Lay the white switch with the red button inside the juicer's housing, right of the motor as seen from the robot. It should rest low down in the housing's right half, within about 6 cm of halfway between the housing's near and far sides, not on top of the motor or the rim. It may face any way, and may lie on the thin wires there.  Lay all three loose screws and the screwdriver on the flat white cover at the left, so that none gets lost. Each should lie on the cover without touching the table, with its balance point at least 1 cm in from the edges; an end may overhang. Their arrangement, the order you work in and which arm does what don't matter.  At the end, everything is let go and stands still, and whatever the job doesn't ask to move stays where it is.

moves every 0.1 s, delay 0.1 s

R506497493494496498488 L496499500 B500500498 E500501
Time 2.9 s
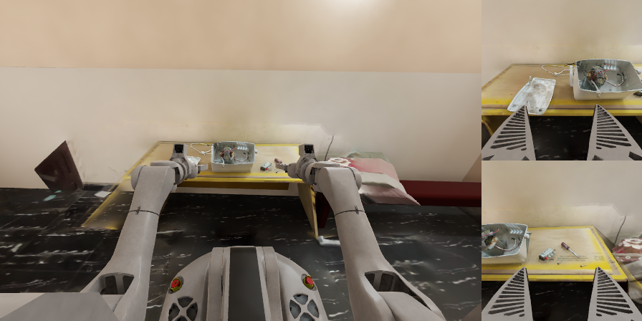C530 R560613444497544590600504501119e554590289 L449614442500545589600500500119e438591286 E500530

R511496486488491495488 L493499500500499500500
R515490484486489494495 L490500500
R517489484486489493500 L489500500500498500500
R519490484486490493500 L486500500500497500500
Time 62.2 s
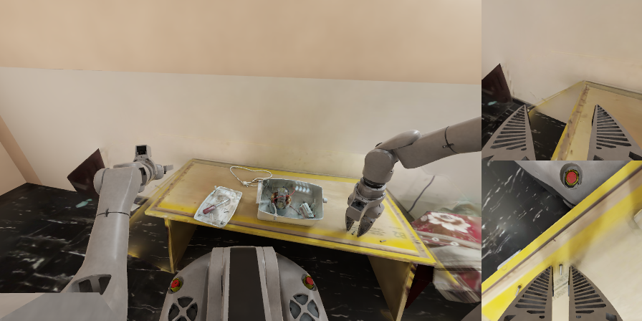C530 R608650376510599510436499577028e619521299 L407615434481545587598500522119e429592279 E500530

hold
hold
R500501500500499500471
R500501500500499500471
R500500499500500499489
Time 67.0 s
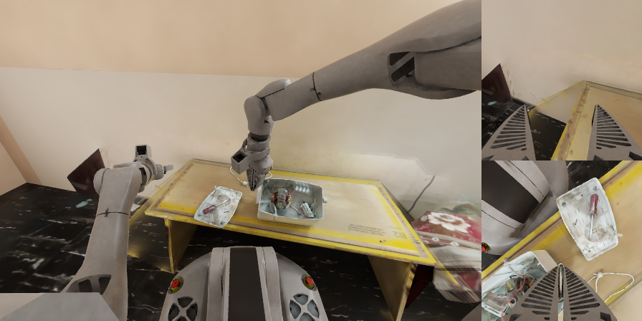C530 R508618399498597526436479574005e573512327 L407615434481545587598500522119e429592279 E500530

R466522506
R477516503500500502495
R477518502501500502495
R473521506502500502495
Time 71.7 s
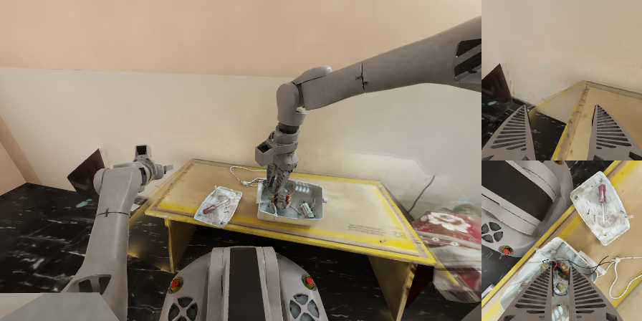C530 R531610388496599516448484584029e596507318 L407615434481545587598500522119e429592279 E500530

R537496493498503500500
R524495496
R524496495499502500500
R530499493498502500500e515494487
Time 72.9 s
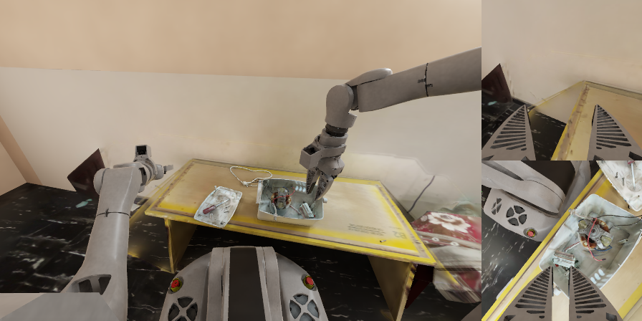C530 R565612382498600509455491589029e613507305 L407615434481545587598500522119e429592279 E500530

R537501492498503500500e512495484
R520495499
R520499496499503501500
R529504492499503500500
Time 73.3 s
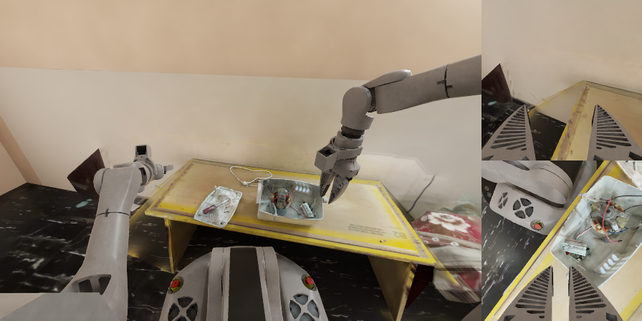C530 R576613379498600507458493590029e617507301 L407615434481545587598500522119e429592279 E500530

R536506492499503500500
R522502496
R522504495499502500500e504497493
R528508493499503500500e505498492
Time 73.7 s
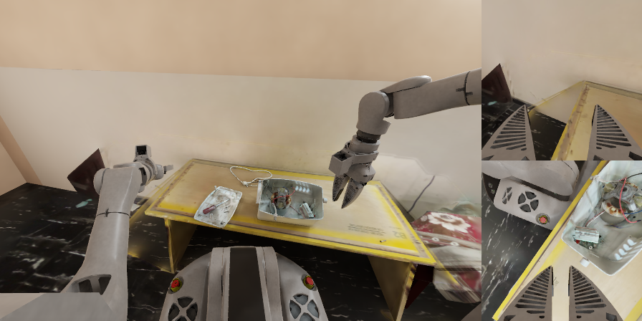C530 R588617376500600505461495592029e620508296 L407615434481545587598500522119e429592279 E500530

R530507495499503500500
R518504498
R520508496499502500500
R527514492
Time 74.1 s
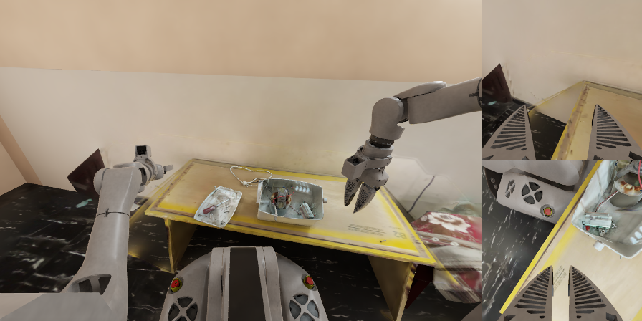C530 R597620375500600504463496593029e622509294 L407615434481545587598500522119e429592279 E500530

R533518490499503500500
R520511494
R519512494499503500500
R525516493e501504498
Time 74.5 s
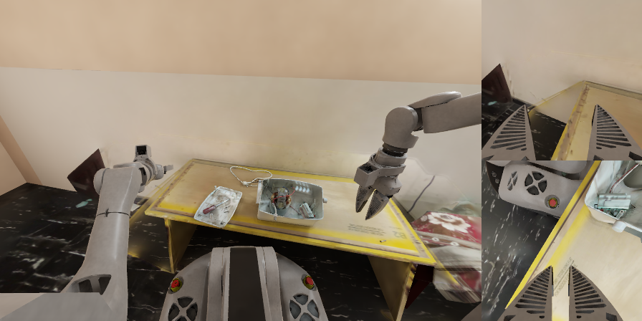C530 R608625373500600503466497594029e624512292 L407615434481545587598500522119e429592279 E500530

R531521491498503500500e502507498
R518511496
R515514496500502501500
R519518496500502501500
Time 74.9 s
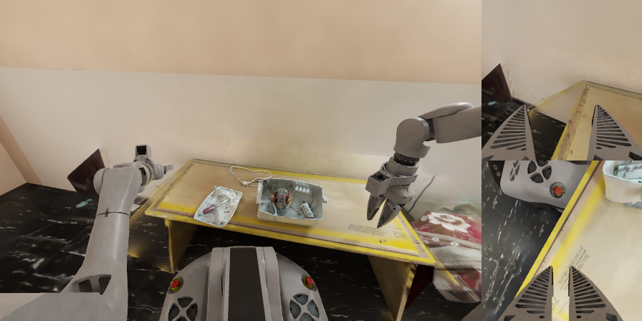C530 R618632370500600502469499595029e624515291 L407615434481545587598500522119e429592279 E500530

R525521493499503500500
R517516494
R512515497
R510515498500501501500
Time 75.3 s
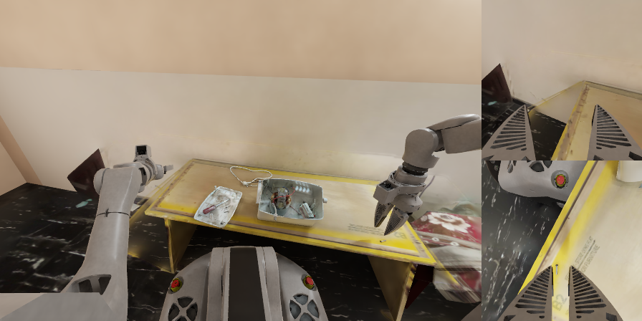C530 R626639368501600501471500596029e624519291 L407615434481545587598500522119e429592279 E500530

R509514498
R505511499500501500500
R503508501
R501504502
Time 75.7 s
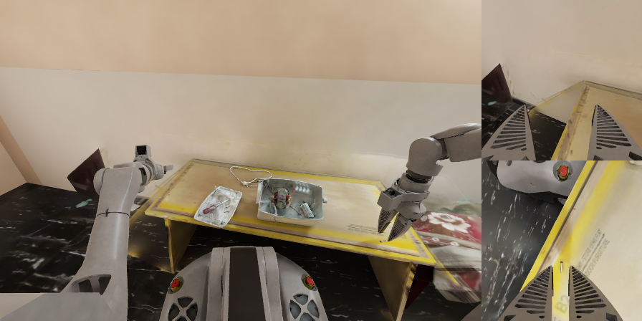C530 R630644366501600500472500596029e624521292 L407615434481545587598500522119e429592279 E500530

R499504502
R498505503
R498505503
R497505502
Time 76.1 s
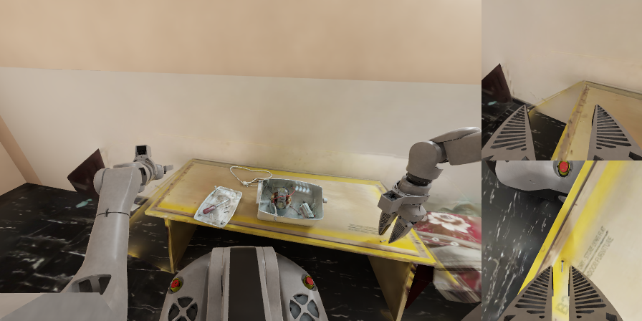C530 R631647366502600500472500596029e624523292 L407615434481545587598500522119e429592279 E500530

R497505503
R497503503
R496501503
R495499503
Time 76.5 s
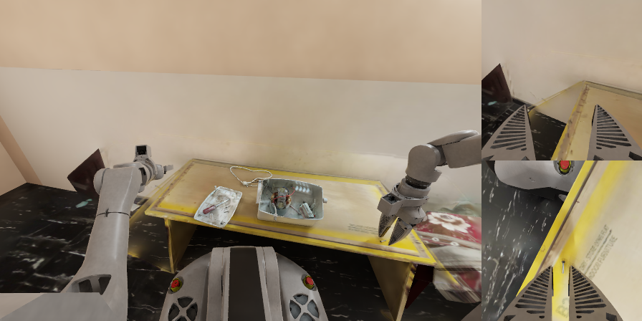C530 R631648366502600500472501596029e624524293 L407615434481545587598500522119e429592279 E500530

R495498504
R496498504
R496498504
R497499502
R498499501
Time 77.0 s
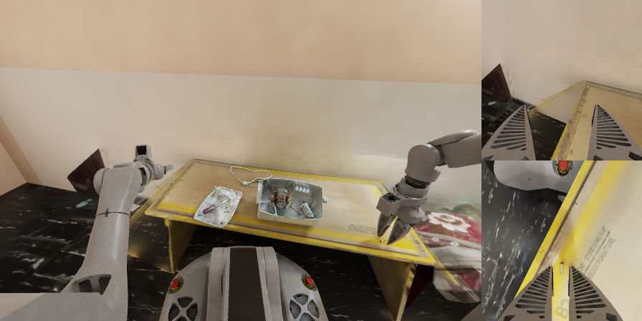C530 R630648367501600500472500596029e623524293 L407615434481545587598500522119e429592279 E500530

hold
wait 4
R500502501
R500505501
R501505500
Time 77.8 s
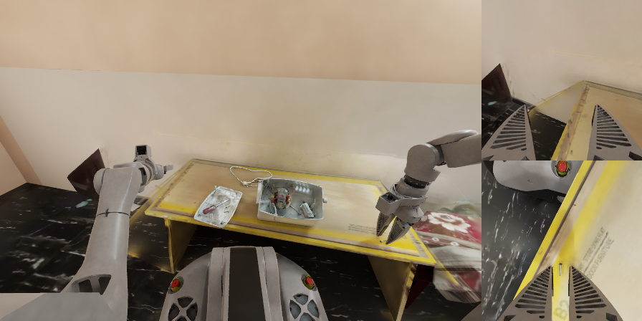C530 R629648367501600501473499596029e623524293 L407615434481545587598500522119e429592279 E500530

R501505498
R500505499
R500505499
R500504498
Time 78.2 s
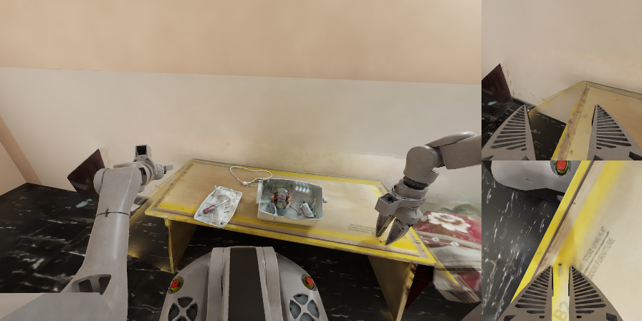C530 R630650367501600501473500596029e623524293 L407615434481545587598500522119e429592279 E500530

R500503498
R500502498
R500502498
R500502498
R500502499
R501502499
R500501499
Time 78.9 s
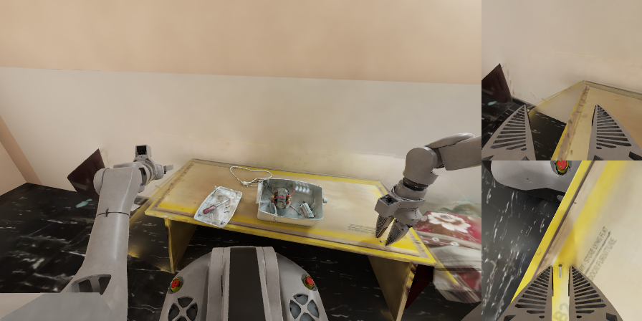C530 R630650367501600501472500596029e623525294 L407615434481545587598500522119e429592279 E500530

hold
hold
R500500500500501500470
R500500500500501500470
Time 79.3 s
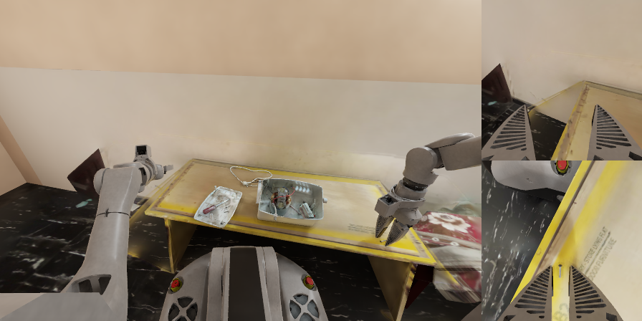C530 R629650367501600501473500596008e623525294 L407615434481545587598500522119e429592279 E500530

R501500500500500500488
R501500500500500500495
R501500500500500500495
R501500500500500500495
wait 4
R499493500
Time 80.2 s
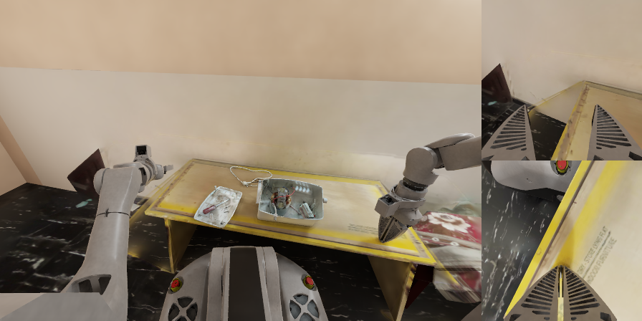C530 R629650367500600501473500596005e623524293 L407615434481545587598500522119e429592279 E500530

R498485500
R491473504
R484466507
R473461513502499500495
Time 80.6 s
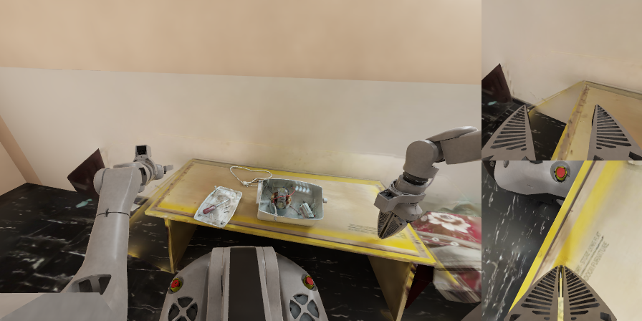C530 R625642368500600500473500596005e624521292 L407615434481545587598500522119e429592279 E500530

R465460515
R460461516502498500495
R458463518503498500495
R454465520504498500495
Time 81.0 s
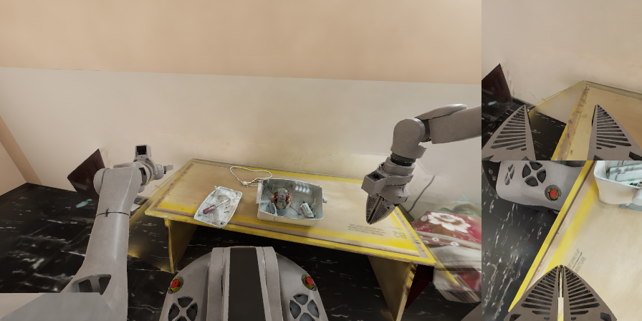C530 R607627374499600504471496595005e622512294 L407615434481545587598500522119e429592279 E500530

R454467519503498500495
R459473516502499500495
R466479514502499500495
R469482512502499500495
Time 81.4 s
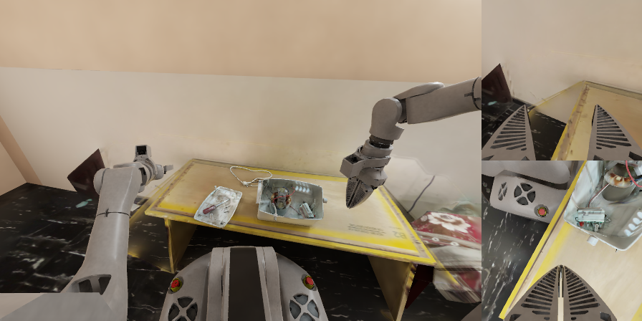C530 R593618379498600506469493595005e620508297 L407615434481545587598500522119e429592279 E500530

R481488507
R480490507502499500495
R472490510
R465487513503499500495
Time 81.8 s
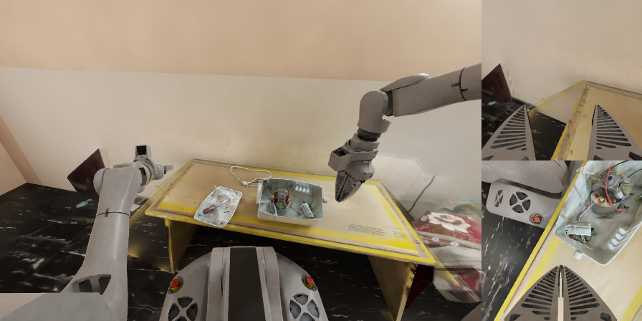C530 R583613383497600509469491594005e617505300 L407615434481545587598500522119e429592279 E500530

R479493507
R479496506
R471494511502499500495
R466495512503498500495
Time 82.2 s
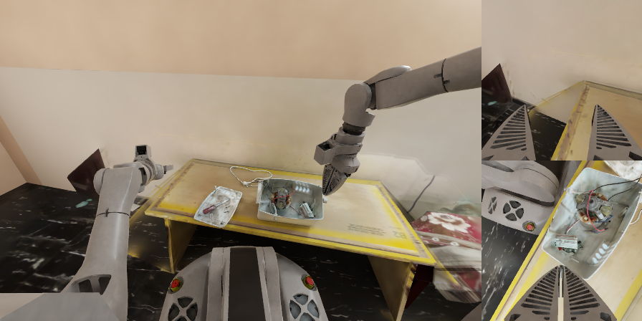C530 R572610387497599512468488594005e613503304 L407615434481545587598500522119e429592279 E500530

R479498505
R478498505
R470496509502500500495
R466496511503499500495
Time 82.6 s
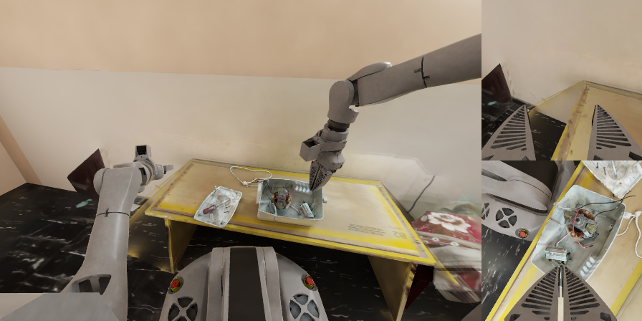C530 R561608390496599515467485593005e608501308 L407615434481545587598500522119e429592279 E500530

R480499505
R478499505501499500495
R471497509502499500495
R466497511503499500495
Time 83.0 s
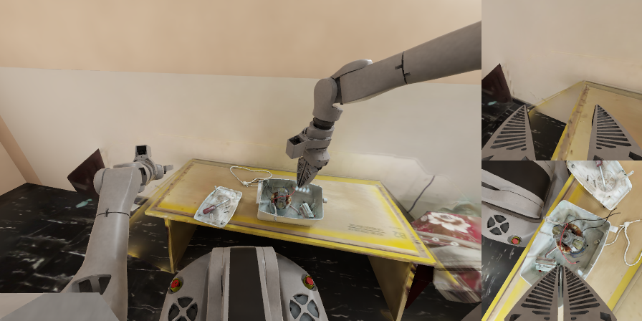C530 R550607393495598517465482592005e603501312 L407615434481545587598500522119e429592279 E500530

R479499507
R479500507501500500495
R471499510502500500495
R465499511503499500495
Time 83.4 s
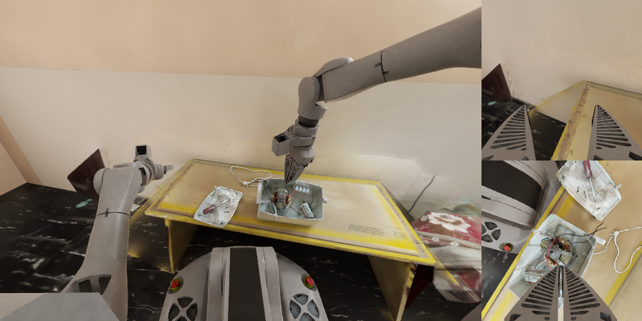C530 R539606396495598520465479591005e597501316 L407615434481545587598500522119e429592279 E500530

R479501506e488507508
R479503507502499500495e488509509
R475506510
R468506513503499500495
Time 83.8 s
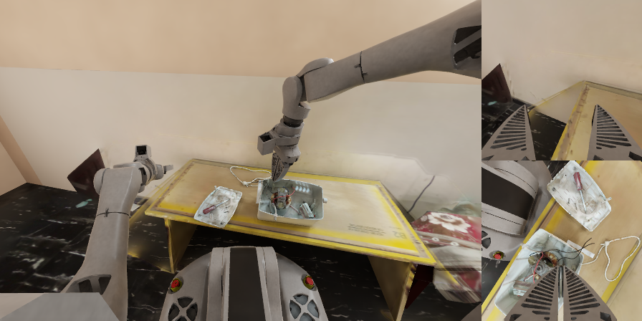C530 R527607401494597524464476590005e589504321 L407615434481545587598500522119e429592279 E500530

R479504508
R479508506502500500495
R473510511503500500495
R467514511503499500495
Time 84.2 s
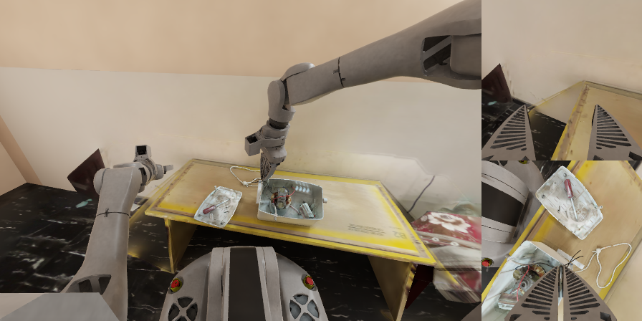C530 R518609404493596527463472589005e583506324 L407615434481545587598500522119e429592279 E500530

R479510506
R480512506501499500495
R475515511503500500495
R469519512503499500495
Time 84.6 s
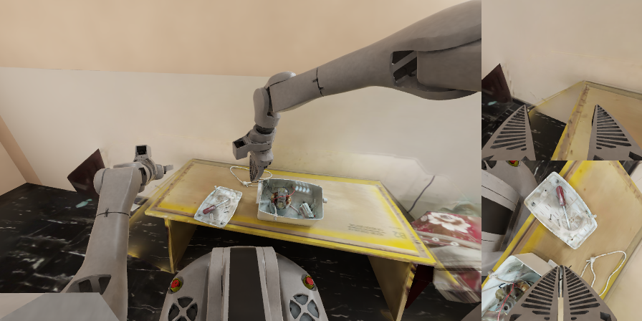C530 R508613408492595530463469588005e575511326 L407615434481545587598500522119e429592279 E500530

R481513506e485518504
R482514507503499500495e486519503
R480521509503500500495
R474524511503499500495
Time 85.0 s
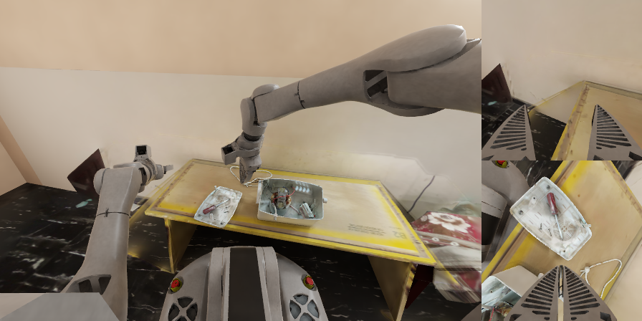C530 R499620411491594533463466586005e567518328 L407615434481545587598500522119e429592279 E500530

R482515507
R481516506503498500495
R478520510504499500495
R474526509504499500495
